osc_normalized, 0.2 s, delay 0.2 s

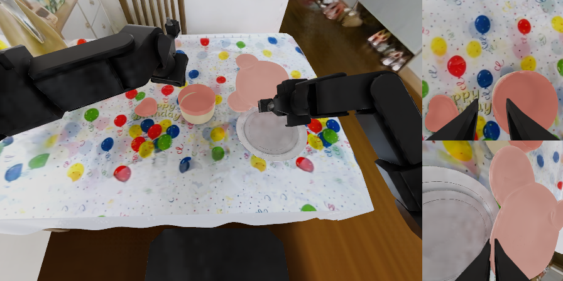R 541 -138 88, 51 37 -78, 80 12 58, 4. L 616 116 111, 41 -18 -90, -28 -96 6, 34. Base. Camera 215 25 473, 50 0 -86, 0 -100 0

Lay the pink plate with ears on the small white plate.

[-0.286, -0.066, 0.004, 0.014, -0.014, 0.019, 1.00, 0.000, 0.000, 0.000, 0.000, 0.000, 0.000, 0.29, 0.000, 0.000, 0.000]
